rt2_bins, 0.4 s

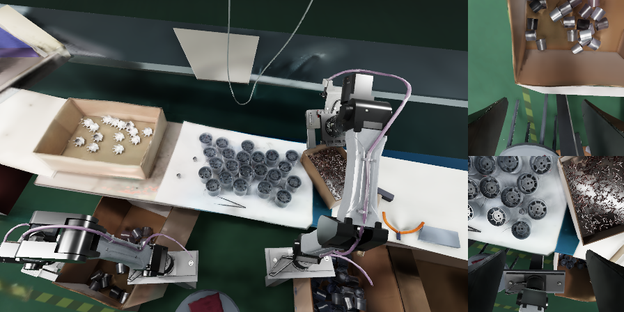R 273 -270 313, 49 0 -87, 2 -100 1, 87. L 33 591 -39, 14 37 -92, 94 -33 0, 81. Camera -132 18 927, 51 -3 -86, -4 -100 2

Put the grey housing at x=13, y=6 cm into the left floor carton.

0 128 128 128 128 128 128 0 159 73 157 129 125 102 17
